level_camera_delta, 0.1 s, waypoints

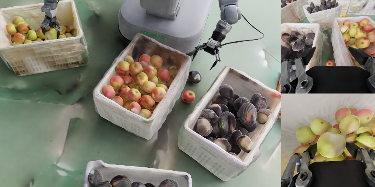R -528 1337 1180, -16 92 -35, -97 -8 22, 84. L 356 1116 818, -46 59 -67, -82 1 57, 101. Camera 1496, 3 86 50, 100 -4 0

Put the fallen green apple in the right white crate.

R500511500500500500459
